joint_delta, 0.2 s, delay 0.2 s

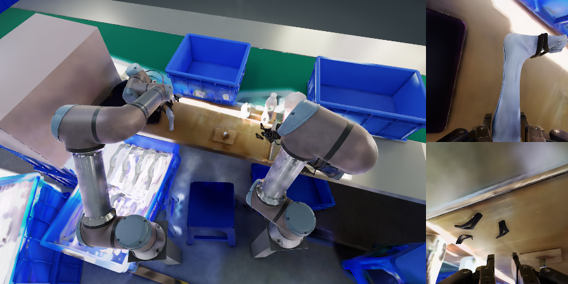R joints 47 -80 143 -154 -40 272, 491 -298 69, 53 56 -63, -72 69 0, 24. L joints 81 -54 84 -119 -114 -193, 682 226 71, -8 -40 -91, 10 -92 39, 36. Camera -180 22 1066, 53 -3 -85, -7 -100 -1

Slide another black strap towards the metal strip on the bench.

R500500500500500500501 L494502524424536537484
